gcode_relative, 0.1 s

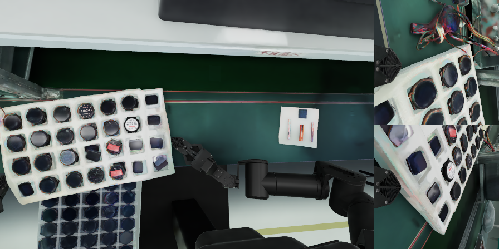R 263 107 22, 54 70 -46, 80 -60 3, 0. L 138 676 33, 77 -14 -63, -19 -98 -2, 0. Camera 303 212 895, 2 -17 -99, -1 -99 17

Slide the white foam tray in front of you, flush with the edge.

T1 G91 G1 X-0.1 Y-0.6 Z0.6 A-0.1 B0.1 C0.0 S0.0
